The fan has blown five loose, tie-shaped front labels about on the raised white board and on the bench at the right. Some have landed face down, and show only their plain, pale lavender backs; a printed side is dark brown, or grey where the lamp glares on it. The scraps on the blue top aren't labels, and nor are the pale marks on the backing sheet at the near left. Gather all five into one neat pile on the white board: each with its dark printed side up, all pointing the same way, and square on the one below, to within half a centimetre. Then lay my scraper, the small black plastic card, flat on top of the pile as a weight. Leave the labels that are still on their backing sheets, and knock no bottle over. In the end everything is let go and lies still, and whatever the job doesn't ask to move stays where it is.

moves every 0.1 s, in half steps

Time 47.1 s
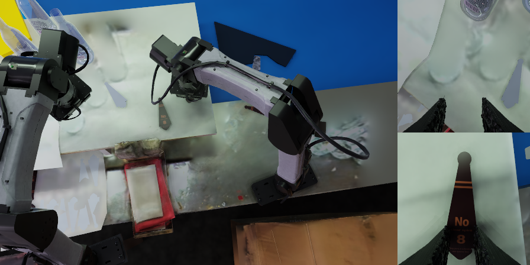C573 R499688337502598519599500488025 L424662317475595521564500577038

R497462495
R497440495
R487422483496492501500
R479412468497486503500
R466428434496470501500
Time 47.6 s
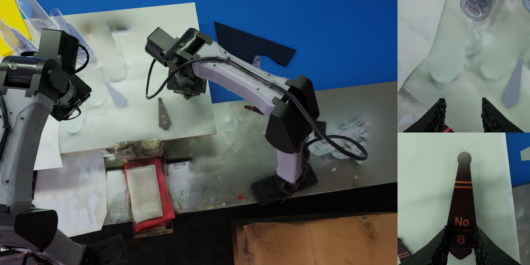C573 R496681337502598518600499490026 L424662317475595521564500577038

R452442403496456499500
R453462392496450499500
R457468400497452503500
R475474430498466507500
R487480452500476506500
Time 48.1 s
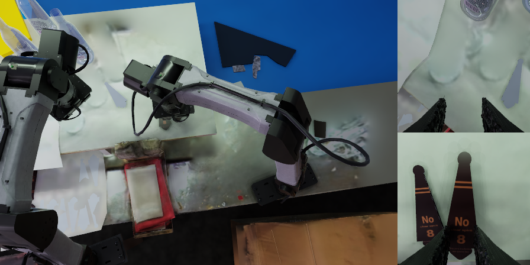C573 R489682319504599515599494515026 L424662317475595521564500577038

R490478471501484510500
R485476483504488515500
R482474488505490517500
R481472491505492517500
R480468493505494517500
